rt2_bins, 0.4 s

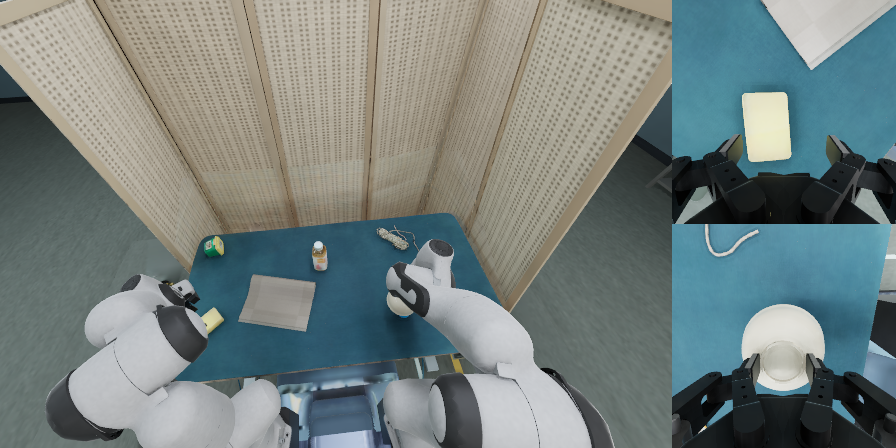R 360 -303 179, 5 11 -99, -100 3 -4, 47. L 376 502 118, 4 -18 -98, -79 -61 8, 85. Camera -50 -19 1123, 64 -4 -77, -10 -100 -3

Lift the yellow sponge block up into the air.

0 127 126 119 121 129 130 235 127 133 114 140 133 131 0
